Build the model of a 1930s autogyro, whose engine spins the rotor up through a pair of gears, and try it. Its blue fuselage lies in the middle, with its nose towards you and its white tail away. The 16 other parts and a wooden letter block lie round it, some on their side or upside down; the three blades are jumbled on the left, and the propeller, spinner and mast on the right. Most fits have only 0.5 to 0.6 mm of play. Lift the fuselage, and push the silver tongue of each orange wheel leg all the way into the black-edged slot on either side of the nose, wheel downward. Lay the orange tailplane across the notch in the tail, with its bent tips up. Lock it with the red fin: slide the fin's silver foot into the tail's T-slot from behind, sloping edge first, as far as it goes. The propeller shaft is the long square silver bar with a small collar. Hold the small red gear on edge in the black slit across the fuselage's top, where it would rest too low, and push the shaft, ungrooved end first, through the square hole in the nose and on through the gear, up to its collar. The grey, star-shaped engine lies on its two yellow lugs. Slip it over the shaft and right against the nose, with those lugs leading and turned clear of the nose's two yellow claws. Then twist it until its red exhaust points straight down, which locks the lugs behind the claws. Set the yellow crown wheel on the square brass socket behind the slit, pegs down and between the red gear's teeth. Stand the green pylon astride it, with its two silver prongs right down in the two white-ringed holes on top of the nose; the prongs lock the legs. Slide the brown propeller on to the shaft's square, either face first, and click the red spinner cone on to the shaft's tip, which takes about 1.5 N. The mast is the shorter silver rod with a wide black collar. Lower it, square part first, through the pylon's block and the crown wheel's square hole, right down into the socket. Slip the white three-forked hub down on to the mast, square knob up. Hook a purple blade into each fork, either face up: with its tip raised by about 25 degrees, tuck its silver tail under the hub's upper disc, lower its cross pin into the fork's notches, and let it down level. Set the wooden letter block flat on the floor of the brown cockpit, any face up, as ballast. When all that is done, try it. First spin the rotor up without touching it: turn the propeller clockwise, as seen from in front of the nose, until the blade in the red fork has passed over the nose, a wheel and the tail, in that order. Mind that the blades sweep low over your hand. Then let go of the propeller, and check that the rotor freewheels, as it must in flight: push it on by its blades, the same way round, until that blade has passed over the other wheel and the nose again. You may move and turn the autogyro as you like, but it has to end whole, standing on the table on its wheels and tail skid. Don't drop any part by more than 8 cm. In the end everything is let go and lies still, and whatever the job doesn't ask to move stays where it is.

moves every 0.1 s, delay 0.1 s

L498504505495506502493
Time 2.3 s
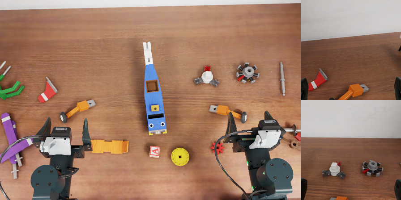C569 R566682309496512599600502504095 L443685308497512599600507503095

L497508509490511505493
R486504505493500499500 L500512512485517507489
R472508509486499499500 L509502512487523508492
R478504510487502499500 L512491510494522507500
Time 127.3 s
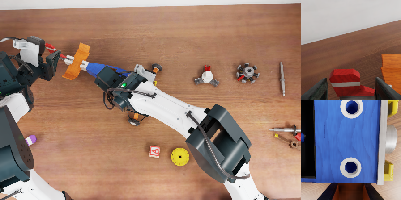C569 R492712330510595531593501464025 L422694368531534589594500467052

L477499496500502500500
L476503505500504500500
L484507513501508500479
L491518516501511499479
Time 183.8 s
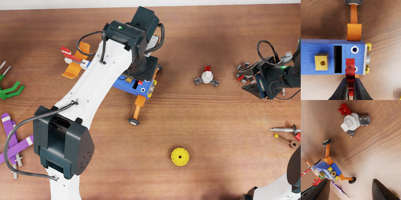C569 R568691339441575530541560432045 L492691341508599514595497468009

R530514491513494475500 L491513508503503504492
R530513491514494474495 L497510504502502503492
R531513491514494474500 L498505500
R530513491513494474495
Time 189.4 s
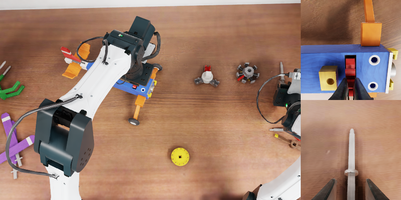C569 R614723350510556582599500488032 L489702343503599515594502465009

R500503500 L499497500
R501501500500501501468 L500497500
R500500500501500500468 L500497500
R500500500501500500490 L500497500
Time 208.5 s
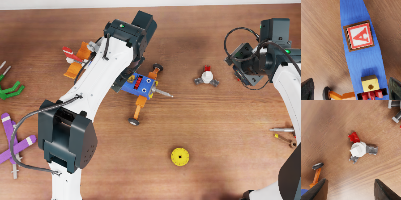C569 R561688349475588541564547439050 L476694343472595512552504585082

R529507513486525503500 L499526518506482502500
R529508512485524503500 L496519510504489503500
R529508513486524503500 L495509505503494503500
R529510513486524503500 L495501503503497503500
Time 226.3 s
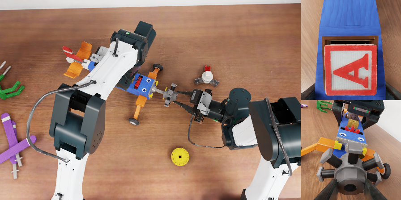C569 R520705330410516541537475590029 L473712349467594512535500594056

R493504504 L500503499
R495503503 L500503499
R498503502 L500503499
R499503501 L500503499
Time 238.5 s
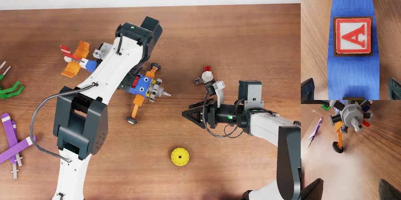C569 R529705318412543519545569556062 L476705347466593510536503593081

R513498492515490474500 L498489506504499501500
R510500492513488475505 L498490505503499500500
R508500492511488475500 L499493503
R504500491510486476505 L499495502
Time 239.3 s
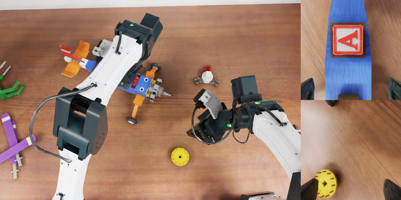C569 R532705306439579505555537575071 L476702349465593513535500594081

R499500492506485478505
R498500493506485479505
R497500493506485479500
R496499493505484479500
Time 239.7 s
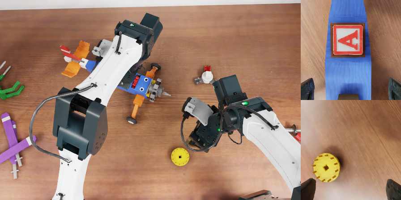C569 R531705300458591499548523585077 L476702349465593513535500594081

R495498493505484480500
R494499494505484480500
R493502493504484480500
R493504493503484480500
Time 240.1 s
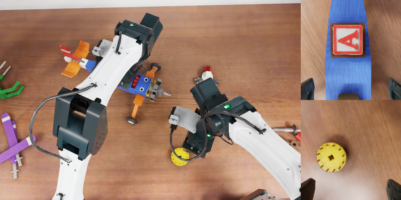C569 R528704297475597498537512592077 L476702349465593513535500594081

R492504493503484480500
R491503493503484480500
R490503493503484481500
R489503494503484481500
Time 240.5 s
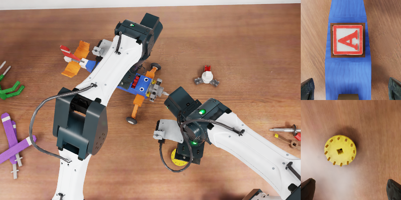C569 R525704292495600497519504598077 L476702349465593513535500594081

R488503494503484481500
R486503494503483482500
R486503495503484483500
R489503498502489487500
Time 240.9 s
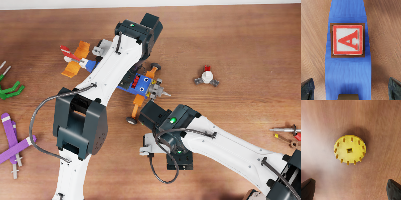C569 R520704287516599500498501600077 L476702349465593513535500594081

R494508501502493491500
R498512503501496494500
R499514502501497495500
R500516500500497495500
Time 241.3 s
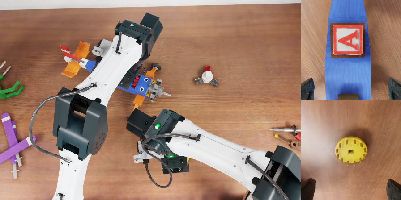C569 R519704286521598503493499600077 L476702349465593513535500594081

R500517499499497495500
R503519497498497494500
R503519497498497494500
R503516497498497495500
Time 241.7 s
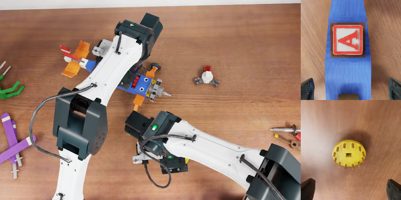C569 R518706287523597504491498600077 L476702349465593513535500594081

R502513498498498495500
R502511498498498496500
R502510498498498496500
R502510498499498496500
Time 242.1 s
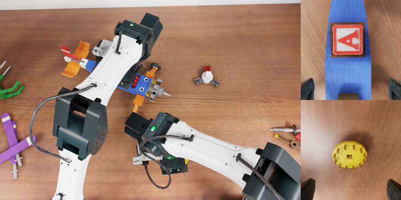C569 R519708287524597504491498600077 L476702349466593513535500594081

R502510498499498496500
R502508498499498497500
R501505499
hold
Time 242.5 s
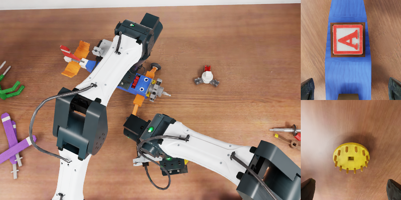C569 R519710286527596503489499599077 L476702349466593513535500594081

hold
hold
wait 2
R503509500
R505518501
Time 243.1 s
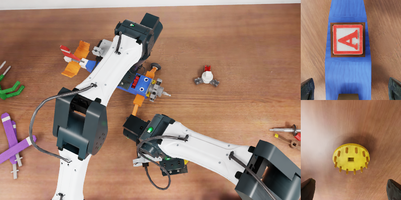C569 R519710286526596504489499599077 L476702349466593513535500594081

R506515500
R507514501
R505513502
R506514502
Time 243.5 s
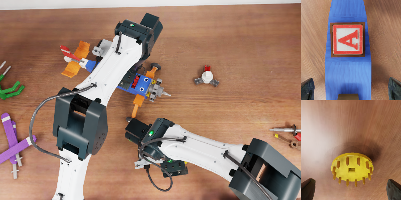C569 R519716286526596504487499599077 L476702349466593513535500594081

R507512502
R507510503
R506508503
R505507503
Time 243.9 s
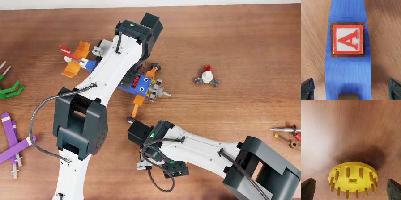C569 R521721286526596504487499599077 L476702349466593513535500594081

R505507503
R505508503
R505506502
R504503502
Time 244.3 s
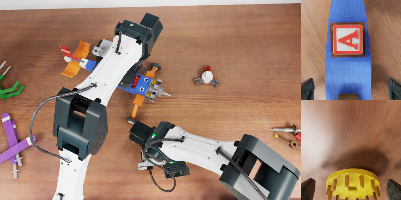C569 R522723286526596504487499599077 L476702349466593513535500594081

R502501502
R502500503
R502500503
R502500502
hold
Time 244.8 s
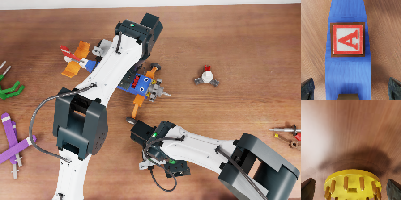C569 R522723286527596504488500599077 L476702349466593513535500594081

R500500501500500500460
R500500500500500500460
R500500500500500500460
R500500500499500500460
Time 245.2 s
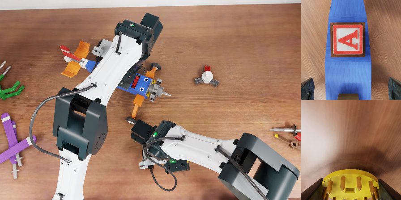C569 R522723286527596504488500599055 L476702349466593513535500594081

R500500500499500500460
R499499500500500500460
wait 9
R499493501 L499496497500500497500
R500487500 L497491494500499494500
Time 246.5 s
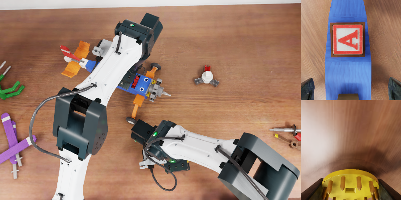C569 R522723287527596504488500599055 L476702349466593513535500594081

R498480502500500502490 L496488491500499491496
R495475504501499505490 L493490489499499490500
R484472511502498514490 L493494487498499489494
R477470515503497521490 L494496485497500487495
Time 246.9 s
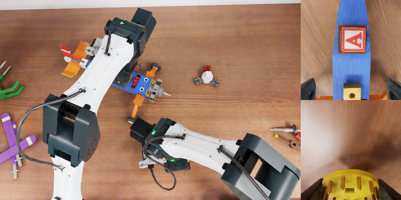C569 R522720287527596503488500599055 L475696347474595515533494594077

R473471517502496525490 L494494482497500484492
R470472517501495527490 L494491481497499482494
R470472516500494527490 L494488478497499479491
R469471514500494527490 L494488476498500476493
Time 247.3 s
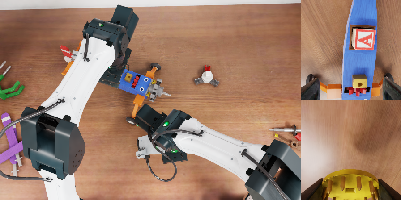C569 R515712294502600506487494599055 L472689342492598516527487595065

R468470514501493528490 L495489475498500474490
R468468514501493529490 L496490474497500473493
R469468513501493529490 L499492475497501472490
R469467512501492528490 L500493475498501472493
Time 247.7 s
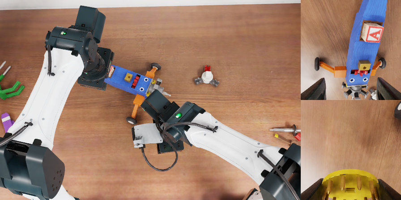C569 R506707300476597508486489598055 L467681335516597518518479596052

R469466511501492528490 L501494475498501471491
R469465511501492529490 L501494476499502471494
R468463512501492530490 L502494477499502470495
R469463511501492529490 L502495477500502470500
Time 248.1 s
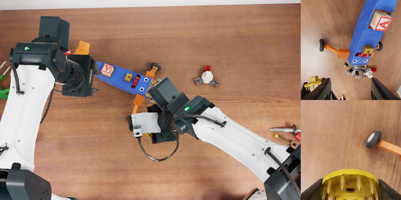C569 R499702305455589508486484598055 L464677329537591520509475596044

R470463509500492529490 L502495477500502470500
R471465509500492528490 L502495477501501470500
R472467508499492528490 L502496478501501469500
R473471507498492527490 L502496477501501469500
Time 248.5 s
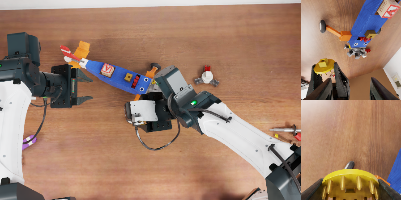C569 R490692312431572509487475596055 L461674322559577523498472596042

R482481500496494518490 L505498484501502477500
R485485498494494516490 L514504492502503482500
R485485500495495516490 L520509497502503485500
R487485502496495516490 L520513497500502487500
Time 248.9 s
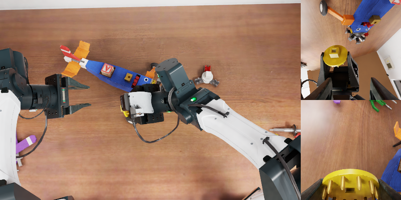C569 R482686316416554507488469594055 L462673318574563525492471595042

R493491498495496511490 L516510497498501489500
R495493497494496509490 L512506496497501492500
R494494497495497509490 L509505497497500494500
R495494498496497509490 L507505497497500495500
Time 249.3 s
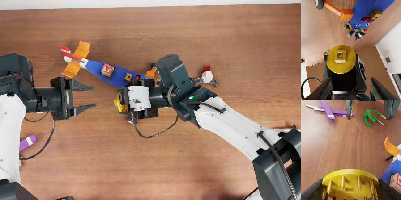C569 R479683318411545505489469594055 L464674318577559526491470595042

R496496497495497507490 L507506497497501495500
R497499497494497506490 L506507497497501495500
R497499498495497506490 L505506498497501496500
R497497498496497507490 L503505499498500497500
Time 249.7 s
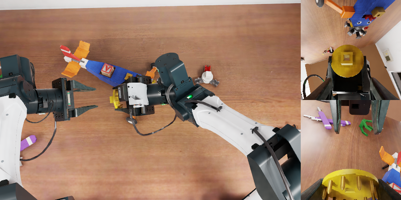C569 R476680319408538504490468594055 L465675317578557525491471595042

R500498497496497505490 L502504500
R502501495495498502490 L501504500
R503503495496498501490 L500502501
R503502495497498501490 L499502501
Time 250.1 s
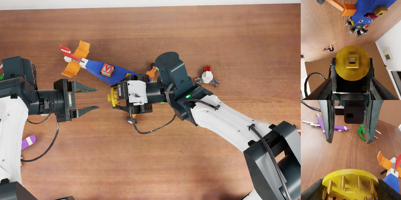C569 R475679320406534502491468594055 L466675317579556524490472596042

R503502495497498501490
R503503495497499501490
R503503496
R502502497
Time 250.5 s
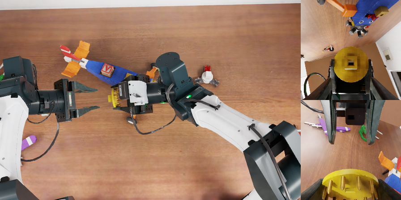C569 R476680319406534501490470595055 L466676317579556524490473596042

hold
hold
hold
hold
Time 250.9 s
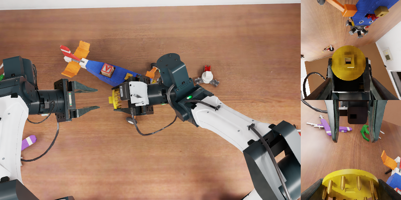C569 R476680319406533500490471595055 L466676317579556524490473596042

hold
L506506501
L512511503499500500500
L515514500496500499500
L514512498495499499500
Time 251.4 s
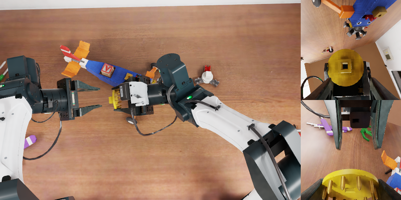C569 R476680319406533500490471595055 L469678319580555524491471595042

L511511499496498499500
L510509499496498499500
L507506498496498500500
L506504498497499500500
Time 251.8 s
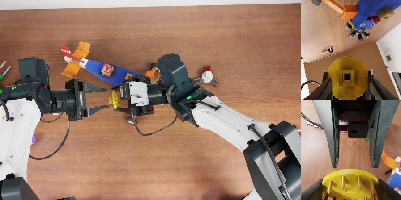C569 R476680319406533500490471595055 L472681319580554524490473596042

L506505499
L507506499
L507506499
L505505498
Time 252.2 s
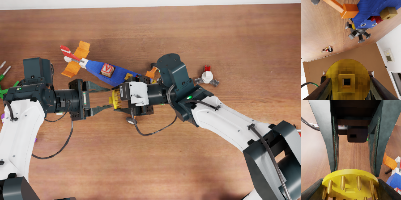C569 R476680319406533500490471595055 L474682320581554523490474596042

L502503498
L501503498
L500502498
L500502498
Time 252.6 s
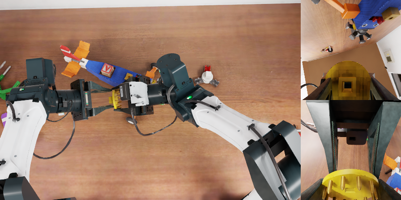C569 R476680319406533500490471595055 L474682320581554523489475596042

L500502498
L501501498500500502460
L501500499500500501460
L500499499501500501483
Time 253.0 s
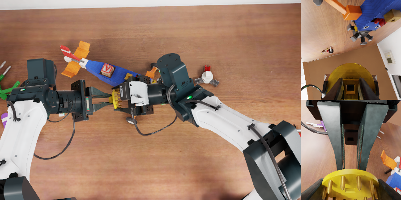C569 R476680319406533501490471595055 L475683319580555523489476596018

L500499499501499501483
L500499499501499500483
hold
hold
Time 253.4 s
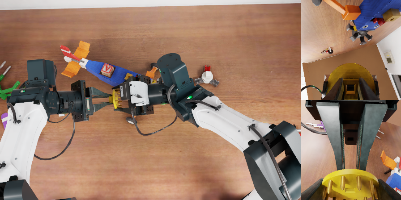C569 R476680319406533500490471595055 L475683319580555524489474596017

hold
hold
R499500500500500500518
R499500500500500500518
R500500500500500500516
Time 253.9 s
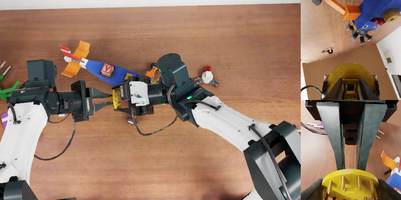C569 R476680319406533500490471595071 L475684319580555524488475596017

L500498501
L500498501
L500498501
R507498500 L500498501
R514496500 L500498501
R514496500 L500498501
